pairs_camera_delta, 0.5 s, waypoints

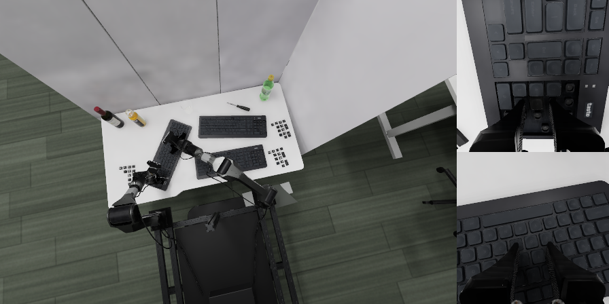R -333 -63 1246, -52 -15 84, 51 -84 17, 30. L -430 159 1199, -4 19 98, 94 33 -2, 28. Camera 1230, 0 -21 -98

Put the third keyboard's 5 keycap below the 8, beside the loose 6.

R: position x=+0 y=+8 z=+11 rotation rx=-0.6 ry=+0.2 rz=-0.3 grip=+1 | L: position x=+1 y=+4 z=+4 rotation rx=-0.7 ry=+0.6 rz=-0.4 grip=-14
